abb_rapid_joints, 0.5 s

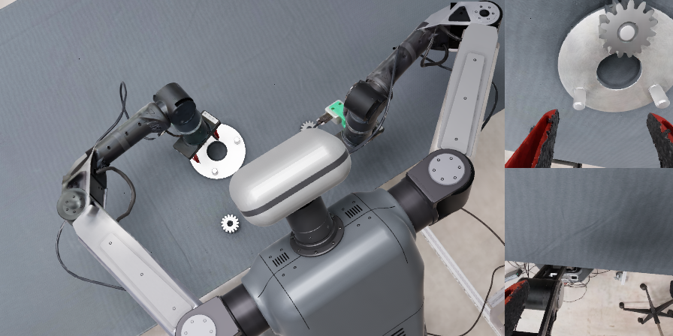R joints 25 125 -21 -10 -89 102, 165 -222 141, -16 7 -98, 5 -100 -7, 98. L joints -27 163 -80 1 85 -101, 359 50 87, -25 -8 -96, 31 -95 0, 63. Camera 15 145 1600, 16 -10 -98, -54 -84 0
T_ROB_R: MoveAbsJ [24.6,124.9,-20.6,-10.1,-88.8,102.3], vmax, fine, tool0;
T_ROB_R: g_MoveTo 97.9;
T_ROB_L: MoveAbsJ [-26.8,163.4,-79.9,1.5,84.9,-101.5], vmax, fine, tool0;
T_ROB_L: g_MoveTo 63.2;

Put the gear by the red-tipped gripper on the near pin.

T_ROB_L: MoveAbsJ [-18.4,152.7,-49.0,10.9,85.9,-125.3], vmax, fine, tool0;
T_ROB_L: g_MoveTo 64.1;
